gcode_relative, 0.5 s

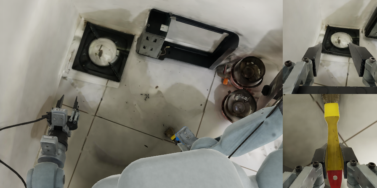R 134 -132 93, 9 5 -99, 52 -86 0, 18. L 348 239 292, 84 -22 -50, -25 -97 0, 42. Camera 106 40 1459, 19 -3 -98, -15 -99 0

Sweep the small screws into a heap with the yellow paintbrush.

T1 G91 G1 X52.5 Y42.5 Z-1.0 A0.1 B-0.1 C-9.4 S0.0
T2 G91 G1 X0.0 Y0.0 Z0.0 A0.0 B0.0 C0.0 S42.4
